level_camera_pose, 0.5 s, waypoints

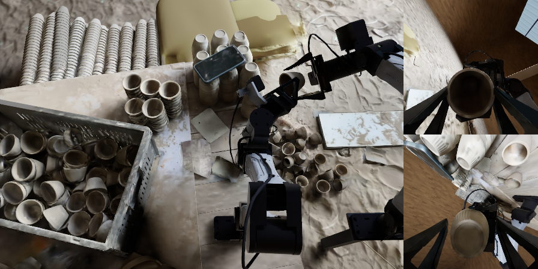R 248 674 499, -91 40 -11, 33 54 -78, 85. L 230 668 486, 59 -13 80, 24 -92 -32, 68. Camera 914, -2 89 45, 100 2 0
R562669375409540489533554422085 L557667371559487580524408468068

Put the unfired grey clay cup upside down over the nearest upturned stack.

R562667374409541493532558425081 L557667371559487580524408467065
